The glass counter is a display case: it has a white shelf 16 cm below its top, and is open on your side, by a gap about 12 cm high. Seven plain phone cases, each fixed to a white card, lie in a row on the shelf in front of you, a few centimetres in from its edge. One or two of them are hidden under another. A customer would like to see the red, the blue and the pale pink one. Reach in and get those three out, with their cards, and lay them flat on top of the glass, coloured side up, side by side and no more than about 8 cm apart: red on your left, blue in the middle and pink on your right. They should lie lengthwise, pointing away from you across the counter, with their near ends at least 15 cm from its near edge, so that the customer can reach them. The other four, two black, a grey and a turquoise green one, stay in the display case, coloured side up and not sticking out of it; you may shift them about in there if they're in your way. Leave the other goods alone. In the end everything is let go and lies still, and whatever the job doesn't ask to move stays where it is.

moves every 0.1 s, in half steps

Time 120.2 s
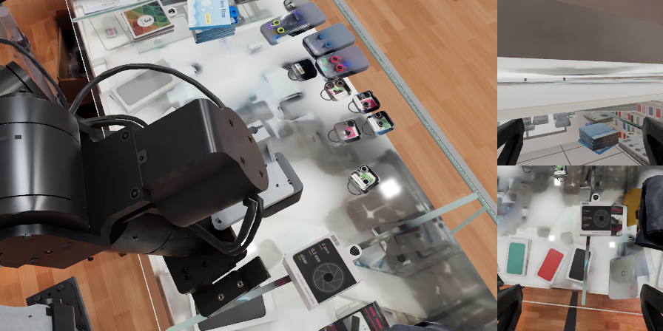C562 R496606286539590521548500412098 L435711373562540567427498569097

hold
hold
hold
hold
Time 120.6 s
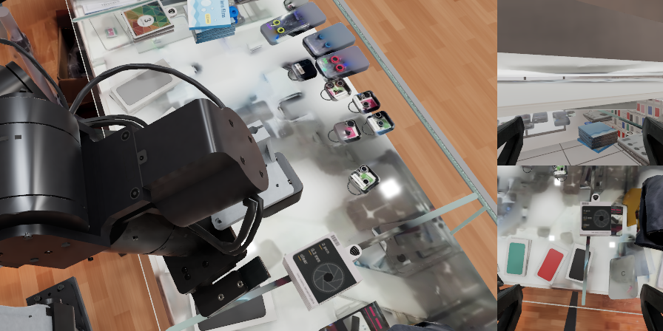C562 R496606286539590521548500412098 L435710373563539567427499568097

L510502498500504504500
L521502495500508509500
L525502495503510515500
L526506498507510522500
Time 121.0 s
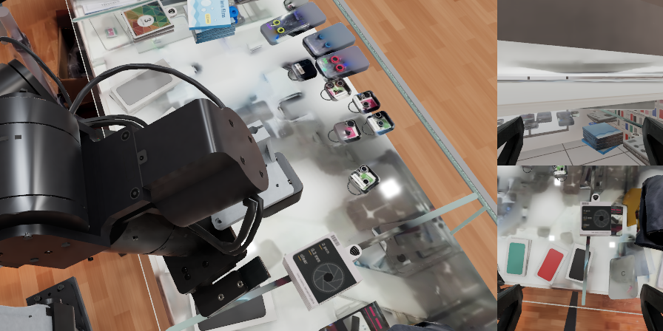C562 R496606286539590521548500412098 L437710373564540565429498570097

L520506497504508518500
L514504494501506512500
L513502493498504508500
L513500493495502504500
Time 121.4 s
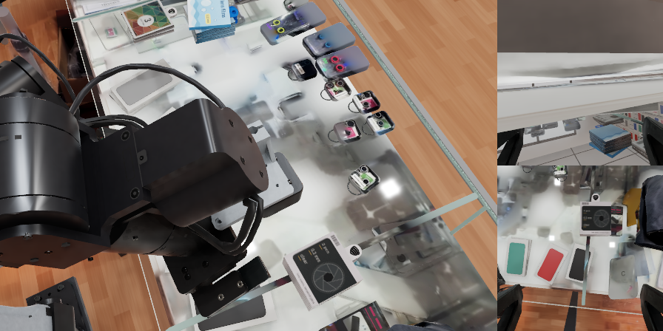C562 R496606286539590521548500412098 L438711373563542565431492572097

L512498495
L513498493
L507508488498508512500
L501518485499514522500
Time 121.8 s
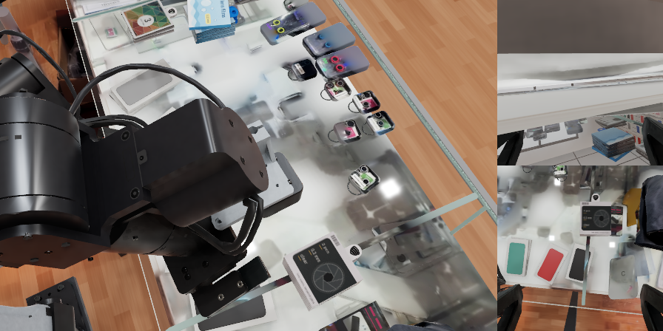C562 R496606286539590521548500412098 L438712372563545564433490573097

L500518487502512522500
L493512496500504513500
L491506504497496505500
L493502505494494499500
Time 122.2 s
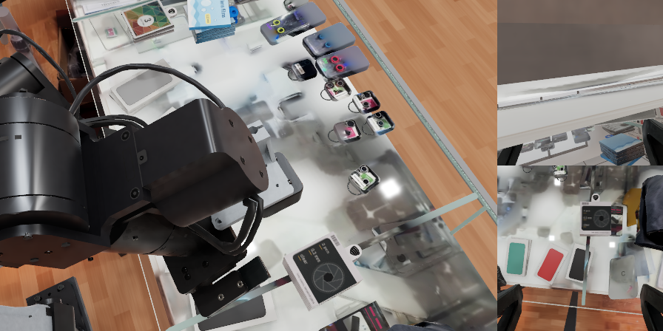C562 R496606286539590521548500412098 L437713372561549562436484575097

L496506500487490495500
L492512498480488491500
L494516494473486490500
L492518494472484489500
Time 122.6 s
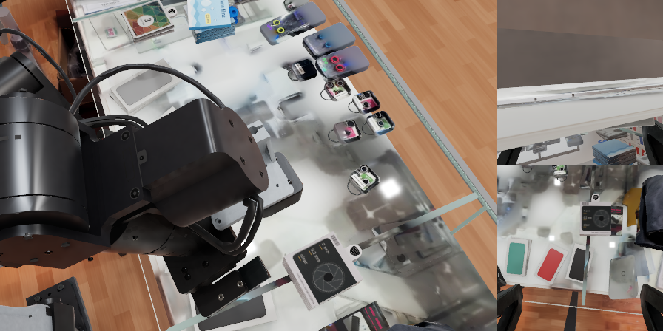C562 R496606286539590521548500412098 L436714372560551562432491573097

L493516496479488493500
L496512495484492496500
L495508497491494500500
L496508498493496501500
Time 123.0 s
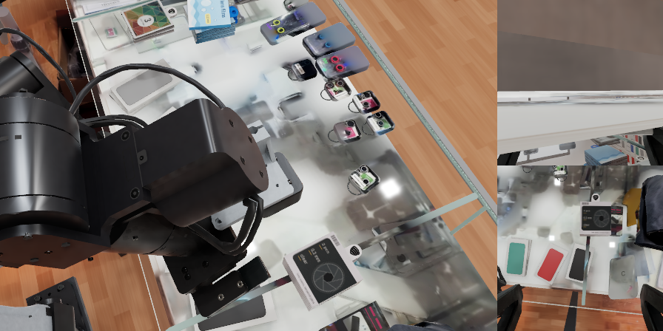C562 R496606286539590521548500412098 L436715372559553561429498571097

L499506497493498501478
L500506496495498502478
L496506498496500503486
L499504497496500500486
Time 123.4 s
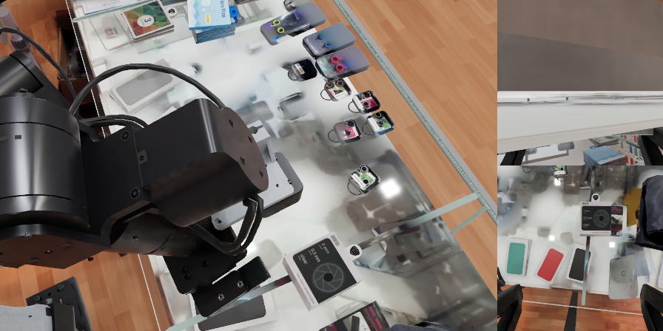C562 R496606286539590521548500412098 L436715372558554561429498570090

L499504497497500501486
L498504499
L498504499
hold
L498504499
L498504499
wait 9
L494492494501500498490
L490482490505498496490
L477474474505502491490
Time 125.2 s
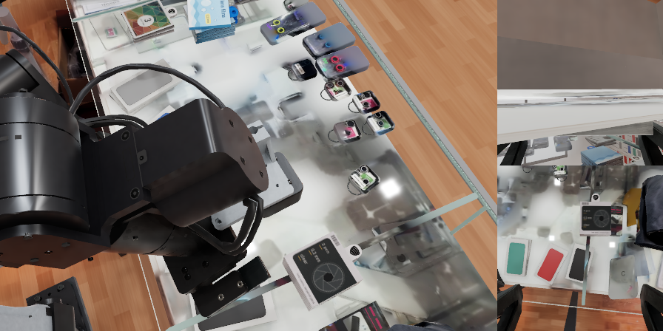C562 R496606286539590521548500412098 L433715372556555562428495569090

L471468457507510488490
L466464441503514486490
L467462430498516483490
L486464436492512477490
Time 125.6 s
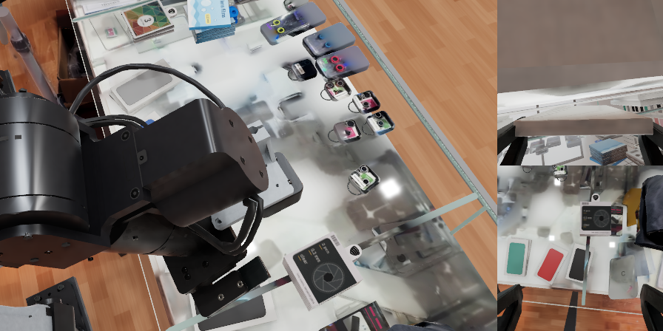C562 R496606286539590521548500412098 L423713366557556560435486575090

L490462429485512476490
L481458429490514481490
L479458425492518482490
L476462417487518482490
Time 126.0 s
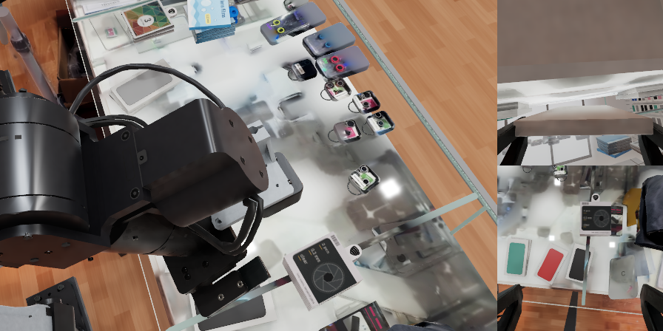C562 R496606286539590521548500412098 L416709358561556556440486579090

L473462415486516484490
L469460413484518487490
L466460411484518487490
L463458412485518490490
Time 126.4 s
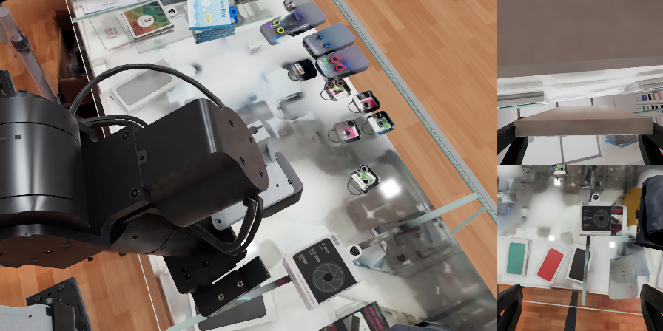C562 R496606286539590521548500412098 L409705349564558551445487583090

L460458413485518490490
L460454413483518489490
L459450415485518490490
L458448417485518490490
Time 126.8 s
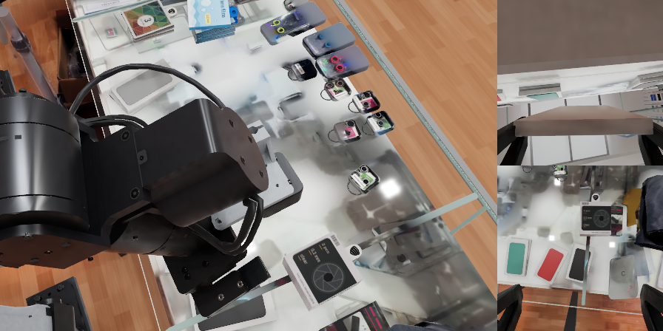C562 R496606286539590521548500412098 L399698338566559546451487586090

L455428415485522490490
L454408412484524487490
L475384423483522484490
L498374436483520482490
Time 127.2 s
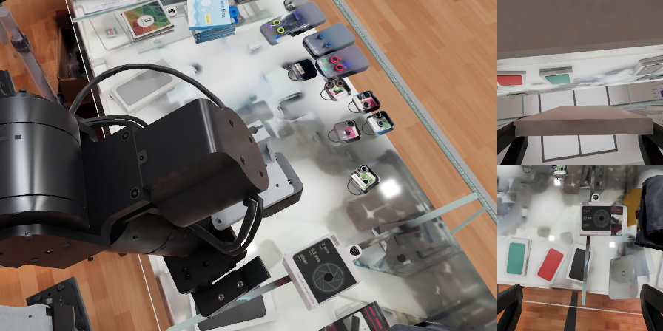C562 R496606286539590521548500412098 L391687331570558542457488589090

L542382468485516481490
L576396489487514477490
L597420509493512478490
L602440525502512479490
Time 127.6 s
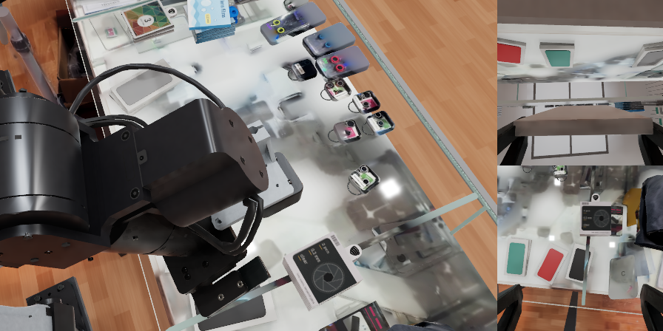C562 R496606286539590521548500412098 L399672332570559541452497587090

L597454527506514480490
L593460529509514480490
L593462534510512481490
L593464538513510480490
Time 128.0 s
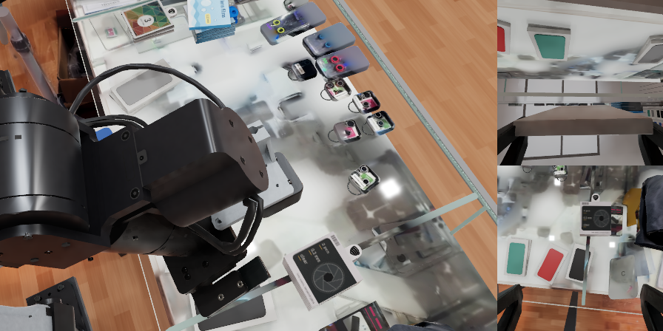C562 R496606286539590521548500412098 L410671338568559543447499585090

L593466543515510481490
L590468548517508482490
L587468553521508482490
L583472558525506484490
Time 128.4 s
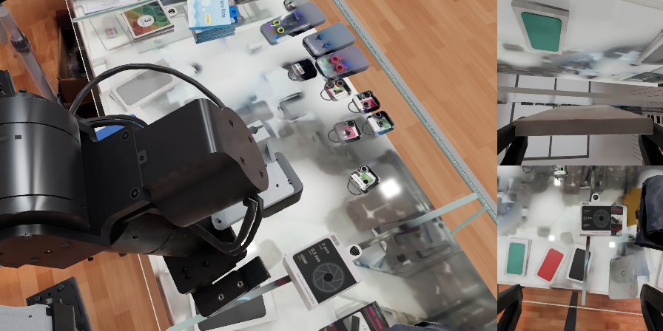C562 R496606286539590521548500412098 L423672347566560545441504581090

L577476559527506487490
L567476556529506488490
L555482550528508490490
L543488543526508494490
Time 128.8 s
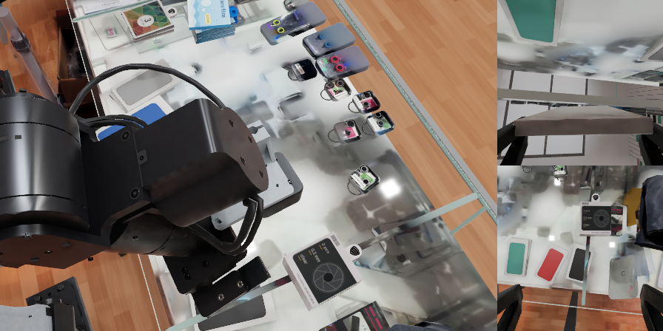C562 R496606286539590521548500412098 L433674354567558547439505579090

L533490536524506497490
L524490531522506498490
L519492524520504497490
L513494523519504499490
